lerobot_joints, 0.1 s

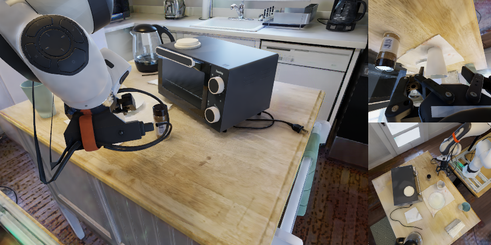R joints -28 -10 -16 -164 65 131 -144, 330 -110 112, 49 54 -69, -73 69 2, 88. Camera 14 -558 405, 70 46 -54, 53 -85 -4
{"j1.pos": -27.7, "j2.pos": -9.9, "j3.pos": -15.7, "j4.pos": -164.4, "j5.pos": 65.4, "j6.pos": 130.8, "j7.pos": -144.5, "grip.pos": 100}

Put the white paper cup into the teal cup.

{"j1.pos": -27.4, "j2.pos": -11.5, "j3.pos": -15.0, "j4.pos": -165.3, "j5.pos": 66.1, "j6.pos": 133.2, "j7.pos": -143.3, "grip.pos": 100}
